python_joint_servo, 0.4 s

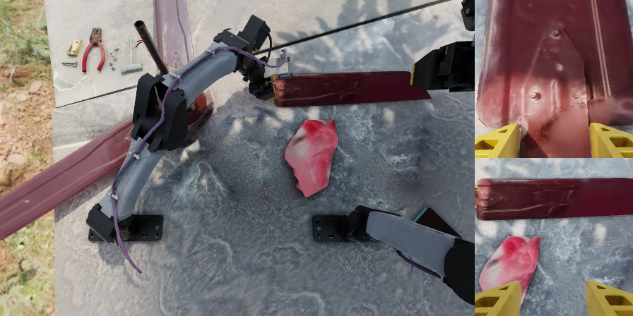R joints -12 76 97 -82 -6 -12, 277 -351 301, 48 1 -88, 3 -100 1, 42. L joints -36 155 139 -48 30 46, 440 -112 15, 1 -62 -78, -100 -2 1, 47. Camera 28 -3 637, 27 1 -96, 0 -100 -1
right.servo_j([-0.203, 1.334, 1.692, -1.436, -0.104, -0.209])
right.gripper.move(0.042)
left.servo_j([-0.631, 2.713, 2.420, -0.839, 0.521, 0.798])
left.gripper.move(0.047)

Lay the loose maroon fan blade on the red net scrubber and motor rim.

right.gripper.move(0.041)
left.servo_j([-0.656, 2.546, 2.487, -1.200, 0.445, 0.940])
left.gripper.move(0.001)
